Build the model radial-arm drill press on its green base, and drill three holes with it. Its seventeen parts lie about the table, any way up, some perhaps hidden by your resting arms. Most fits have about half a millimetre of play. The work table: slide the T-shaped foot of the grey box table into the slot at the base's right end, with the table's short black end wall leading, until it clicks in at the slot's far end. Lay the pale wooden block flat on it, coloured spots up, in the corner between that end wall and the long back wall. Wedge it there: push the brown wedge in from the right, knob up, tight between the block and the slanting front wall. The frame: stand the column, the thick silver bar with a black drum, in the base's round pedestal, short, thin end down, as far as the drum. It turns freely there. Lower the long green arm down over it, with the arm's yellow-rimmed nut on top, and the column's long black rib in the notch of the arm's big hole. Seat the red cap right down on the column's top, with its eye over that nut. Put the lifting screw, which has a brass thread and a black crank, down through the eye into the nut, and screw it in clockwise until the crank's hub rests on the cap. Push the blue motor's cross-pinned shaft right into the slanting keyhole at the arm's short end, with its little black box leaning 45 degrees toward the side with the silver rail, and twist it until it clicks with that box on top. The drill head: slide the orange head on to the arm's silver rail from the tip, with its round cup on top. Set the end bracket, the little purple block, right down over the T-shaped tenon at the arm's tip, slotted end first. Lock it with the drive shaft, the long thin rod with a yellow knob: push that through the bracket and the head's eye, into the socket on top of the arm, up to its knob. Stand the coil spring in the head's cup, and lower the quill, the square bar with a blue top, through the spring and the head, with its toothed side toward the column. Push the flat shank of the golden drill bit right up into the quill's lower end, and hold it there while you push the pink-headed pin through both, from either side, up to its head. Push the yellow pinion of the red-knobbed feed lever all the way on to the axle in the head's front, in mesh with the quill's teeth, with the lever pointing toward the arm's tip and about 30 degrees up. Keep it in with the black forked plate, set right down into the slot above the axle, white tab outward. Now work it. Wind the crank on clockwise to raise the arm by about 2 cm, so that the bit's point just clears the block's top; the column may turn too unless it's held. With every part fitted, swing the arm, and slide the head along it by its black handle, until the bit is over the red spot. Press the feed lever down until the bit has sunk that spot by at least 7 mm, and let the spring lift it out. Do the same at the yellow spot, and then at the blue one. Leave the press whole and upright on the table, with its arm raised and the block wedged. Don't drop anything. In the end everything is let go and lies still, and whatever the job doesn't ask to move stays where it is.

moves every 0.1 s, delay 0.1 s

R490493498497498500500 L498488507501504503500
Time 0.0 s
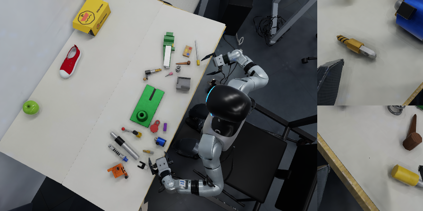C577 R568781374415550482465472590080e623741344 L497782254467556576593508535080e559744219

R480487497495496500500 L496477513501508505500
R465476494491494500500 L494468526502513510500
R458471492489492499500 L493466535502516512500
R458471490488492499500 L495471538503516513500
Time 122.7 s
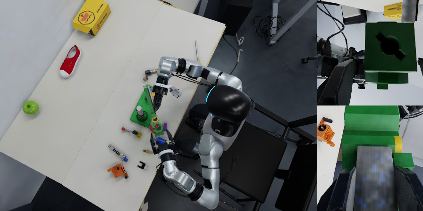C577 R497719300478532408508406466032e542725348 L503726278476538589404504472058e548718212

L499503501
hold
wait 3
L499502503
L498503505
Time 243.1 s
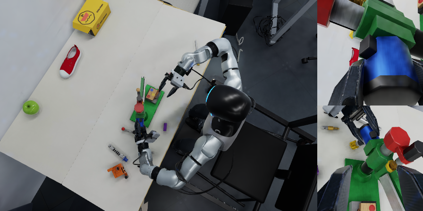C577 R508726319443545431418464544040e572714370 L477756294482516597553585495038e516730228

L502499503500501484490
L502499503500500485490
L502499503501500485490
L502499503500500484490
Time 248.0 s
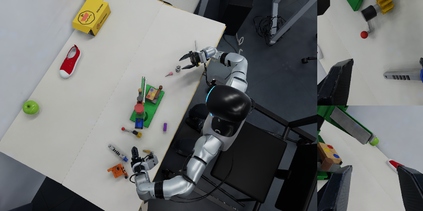C577 R531754366413486453467446578040e598741363 L474761257475573564518568429062e522711224

L492508476483506517500
L492509476484506518500
L493510475483506517500
L493511474483506517500
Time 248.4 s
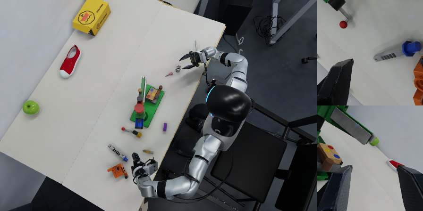C577 R531754366413485453467447578040e598741363 L472765249464578551500554416062e524706224

L493512474483506517500
L493513473483505517500
L494513473483505517500
L494513472482505517500
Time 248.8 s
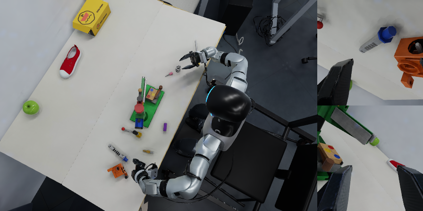C577 R531754366413486453467447578040e598741363 L470770240450578538483535408062e525703224

L494513472483505516500
L494512474484505514500
L496511478487504511500
L498510482489503509500
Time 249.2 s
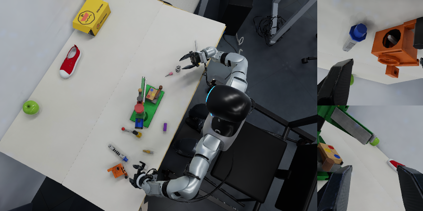C577 R531754366413486453467447578040e598741363 L468774234441575530474518405062e525704224

L499509485491502507500
L499508486492501506500
L500508487493501505500
L500508487493501504500
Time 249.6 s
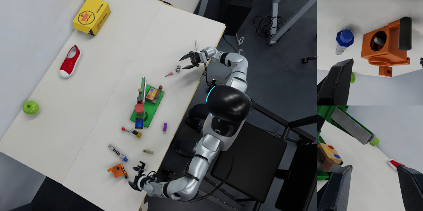C577 R531754366413486453467447578040e598741363 L468776231436572527471509405062e525706223

L500507487493501504500
L500506487493501504500
L500505489495500502500
L501503491497500501500
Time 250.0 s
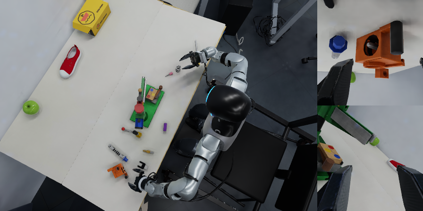C577 R531754366413486453467447578040e598741363 L467778229433570524469503405062e525708222

L501502492
L502502493
L502503494
L502503494
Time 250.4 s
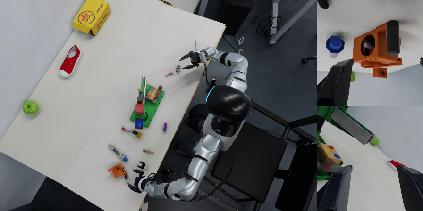C577 R531754366413486453467447578040e598741363 L467778228433570524469502405062e525709222

L501502495
L501501496
L501501498
hold
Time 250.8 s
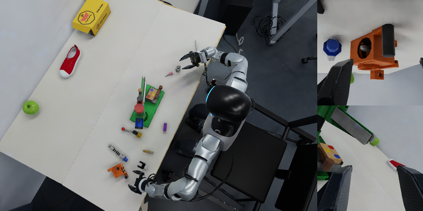C577 R531754366413486453467447578040e598741363 L468779227433571522469501405062e525709222

hold
hold
L500500500500500500469
L500500500500500500469
L500500500500500500481
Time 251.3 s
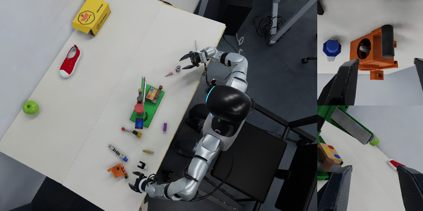C577 R531754366413486453467447578040e598741363 L468779227433571523469501405035e525709222

hold
hold
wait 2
L498502501
L496504501
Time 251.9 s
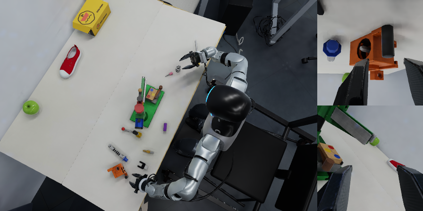C577 R531754366413486453467447578040e598741363 L468779227433571523469501405033e525709222

L494505501
L492504501
L492504502
L492504502
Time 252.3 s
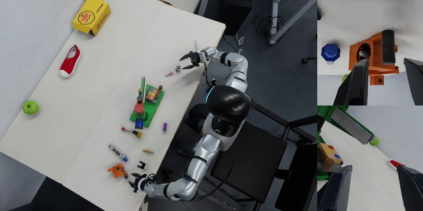C577 R531754366413486453467447578040e598741363 L466782228433571523469502405033e525713221

L492504502
L492504501
L492503501
L492502501
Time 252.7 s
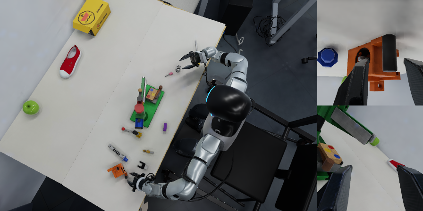C577 R531754366413486453467447578040e598741363 L464784228433571523469502405033e524715221

L492502502
L492503503
L492503503
L493502502
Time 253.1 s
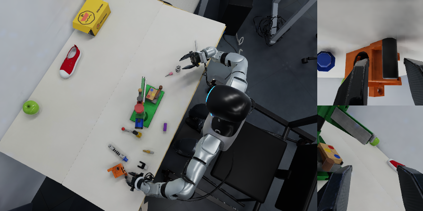C577 R531754366413486453467447578040e598741363 L462786229434571523469502405033e524718221

L493502502
L492503503
L492503503
L493502502
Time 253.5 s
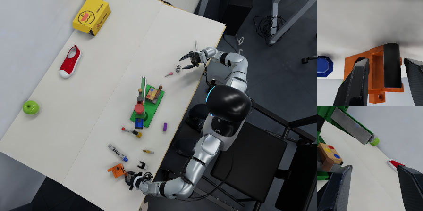C577 R531754366413486453467447578040e598741363 L460788229434571523469502405033e523721222

L495500502
L496498502
L497497502
L497497502
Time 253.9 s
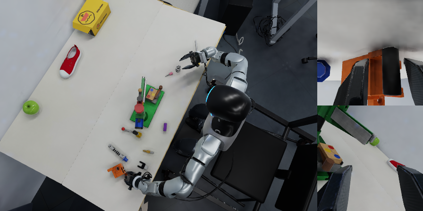C577 R531754366413486453467447578040e598741363 L460788229434571522469501405033e523722222

L497497503
L497497502
L498497502
L498498502
hold
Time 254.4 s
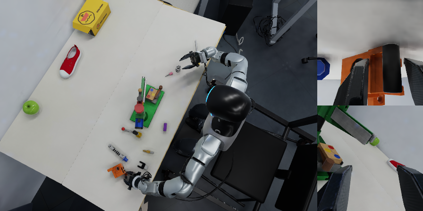C577 R531754366413486453467447578040e598741363 L459788229433571523469501405033e522722222

hold
hold
hold
L500500500499500500468
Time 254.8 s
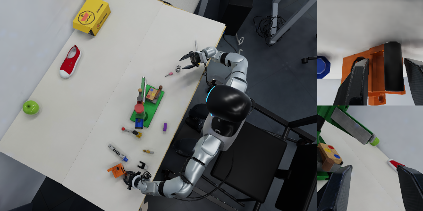C577 R531754366413486453467447578040e598741363 L459788230433571523469501405033e522722222

L500500500499500500468
L500500499500500500480
L501500499500501500486
L501500499500500500486
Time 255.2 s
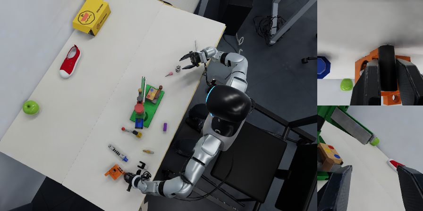C577 R531754366413486453467447578040e598741363 L459787230433571523469501405015e522722222

L500500499500500500486
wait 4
L503488502
L506477505499500499490
L517464518499501496490
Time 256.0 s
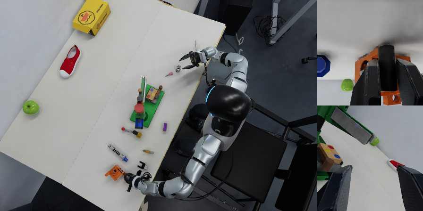C577 R531754366413486453466447578040e598741363 L461784229434572522468499405015e523716223

L525459530499502495490
L534461538499503492490
L539468544499503490490
L536475540499502490490
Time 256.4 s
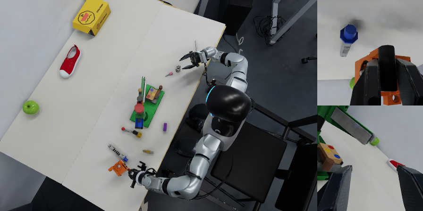C577 R531754366413486453466447578040e598741363 L471767240440578520465497407015e529700224

L533480536499502490490
L534489527497502488490
L542502513490501483490
L543505512489501482490
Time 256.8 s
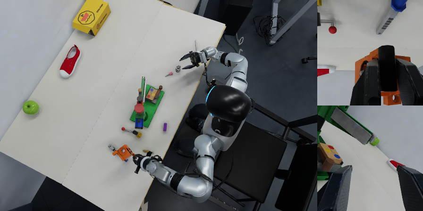C577 R531754366413486453466447578040e598741363 L477758253445580523460499408015e535698222

L537497519492502484490
L529486529495504488490
L525481535497505490490
L525480537498505491490
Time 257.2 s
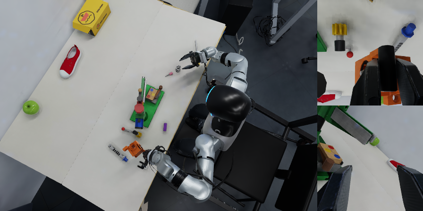C577 R531754366413486453466447578040e598741363 L488756259459590516459497409015e534700221

L525481537498505491490
L525481538498505491490
L525481538499505491490
L524481537499505492490
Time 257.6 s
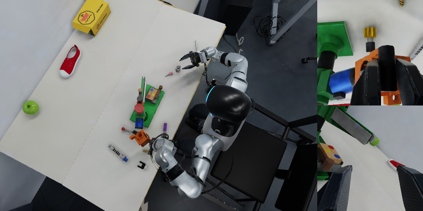C577 R531754366413486453466447578040e598741363 L497749272471595514454498411015e523704226

L523481536499504492490
L523483536499504492490
L522484535499503492490
L524486538501504491490
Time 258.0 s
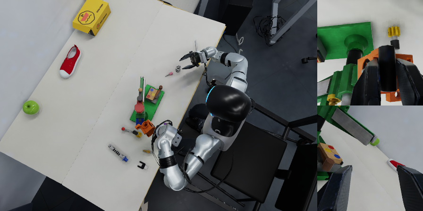C577 R531754366413486453466447578040e598741363 L503743284478596515449502414015e514707233

L521489534498503492490
L520494534498503492490
L518495536499503493490
L516494537500503495490
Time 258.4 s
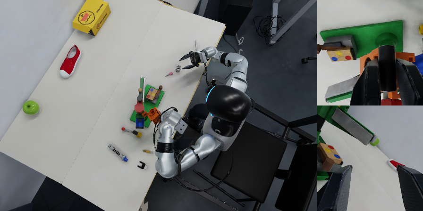C577 R531754366413486453466447578040e598741363 L510740297485598515445505416015e507704245

L513493539502503498490
L511494540503503499490e497485535
L509494541504504501490e500484533
L505498542506504504490
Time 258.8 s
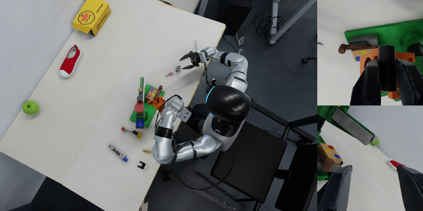C577 R531754366413486453466447578040e598741363 L514737310488598518442508419015e504702257

L503502543507505505490
L501501544508505508490
L497503545510506511490e506492528
L494505544511506513490e506493526
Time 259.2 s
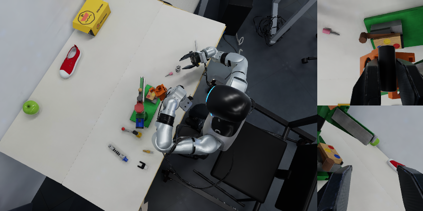C577 R531754366413486453466447578040e598741363 L516740324484595526436510424015e505700268

L491507537510505513490
L490511536510505514490
L486512536511506516490
L488510530509505514490
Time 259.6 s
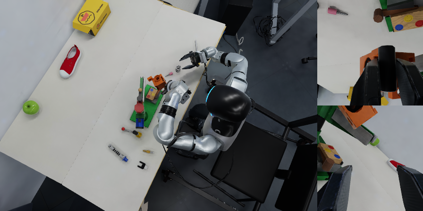C577 R531754366413486453466447578040e598741363 L512745336472589537431508428015e506701274

L484511527509505514490
L482514525509505514490
L481515525509506514490
L482512519508505512490
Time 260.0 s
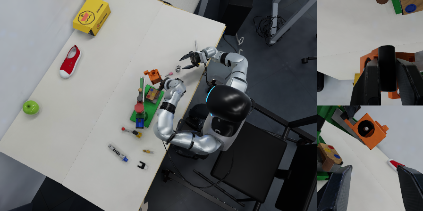C577 R531754366413486453466447578040e598741363 L505753343462581545427504432015e505706278

L485509513507504509490
L488507509505503507490
L491503508504503505490
L493501508504502505490
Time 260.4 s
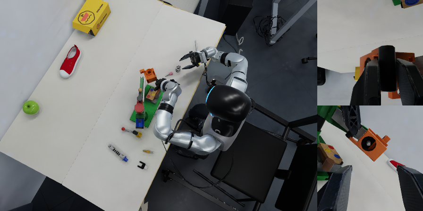C577 R531754366413486453466447578040e598741363 L500758345458576549426502433015e505710278

L496500508503503504490
L497499507503502504490
L497498507503502503490
L498499507503503503490
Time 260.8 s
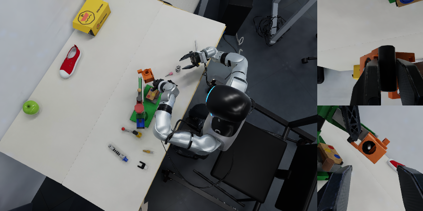C577 R531754366413486453466447578040e598741363 L497761345456574550425501434015e504711278

L498498508503503503490
L500496508503502503490
L502494507503502502490
L503493507502502502490
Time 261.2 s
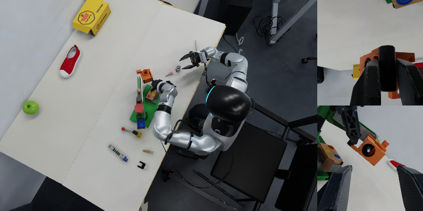C577 R531754366413486453466447578040e598741363 L496762346455573551425500434015e504712278

L504493506502502501490
L504493506502502501490
L504493506502502501490
L504493506502502501490
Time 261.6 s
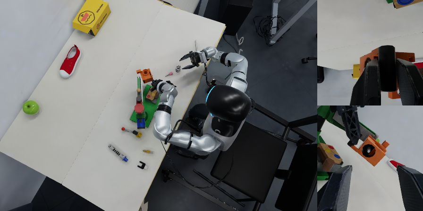C577 R531754366413486453466447578040e598741363 L496762346455573552425500434015e504712278

L503494505
L502496503
L501498501
hold
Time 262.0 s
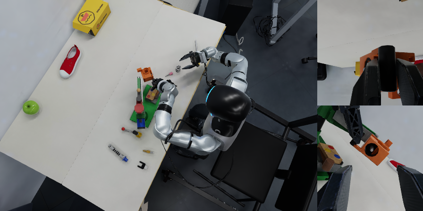C577 R531754366413486453466447578040e598741363 L497760347455572553424501435015e505712279

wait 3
L496501510500499502490
L494501517500498503490
L491501520500497504490
L489502513500496503490
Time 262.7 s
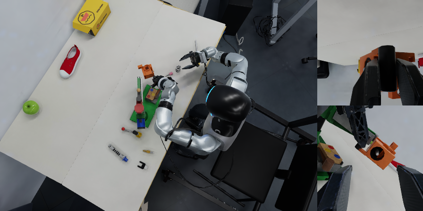C577 R531754366413486453466447578040e598741363 L496760353454570554424500435015e506712282

L490502502500496503490
L491502493499497503490
L493502489499497503490
L494503488499497503490
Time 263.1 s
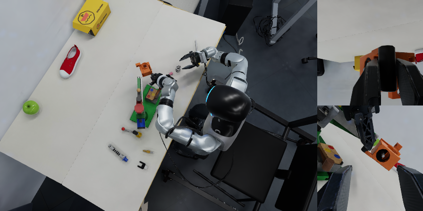C577 R531754366413486453466447578040e598741363 L494760353450568553426498433015e507713284

L495504489499497503490
L495504489499498503490
L495504490499498502490
L496503492
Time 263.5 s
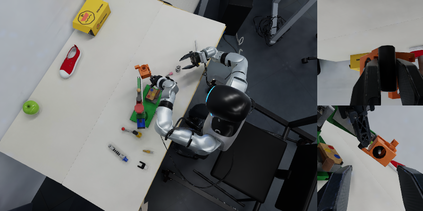C577 R531754366413486453466447578040e598741363 L493760350447567552427496432015e506713282

L497503495
L497504495
L496504495
L496503496
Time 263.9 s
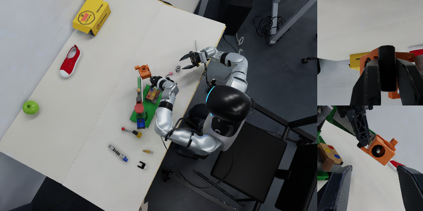C577 R531754366413486453466447578040e598741363 L493760350447567553427496432015e506713282

L496504496
L496504496
L497503496
L497503496
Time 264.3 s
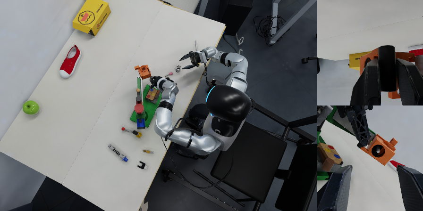C577 R531754366413486453466447578040e598741363 L493760350447566553427496432015e506713282

L498503496
L498503497
L498502497
L497502506500503501490
L496501514501507501490
L497500514501507501490
L503496513504513500490
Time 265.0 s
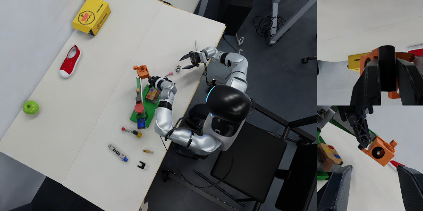C577 R531754366413486453466447578040e598741363 L491761352448566553425494434015e505713282

L504494510505518501490
L504493502506518501490
L507496497504514501490
L508497494503510500490
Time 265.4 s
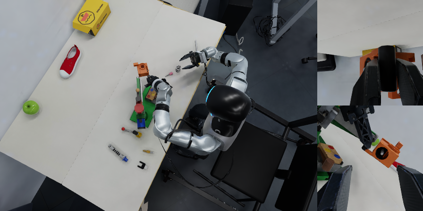C577 R531754366413486453466447578040e598741363 L489760351455563563416496445015e504713278

L510497497503509500490
L507496497503508500490
L508496498503508500490
L507496497503507500490
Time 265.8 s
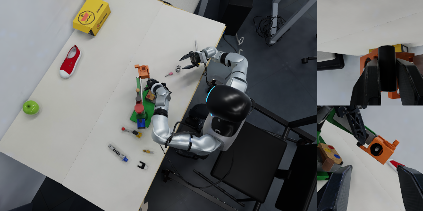C577 R531754366413486453466447578040e598741363 L490760348460562567413496451015e503712274

L507496498503506500490
L507496501503505500490
L507496504502504499490
L506496505502503499490
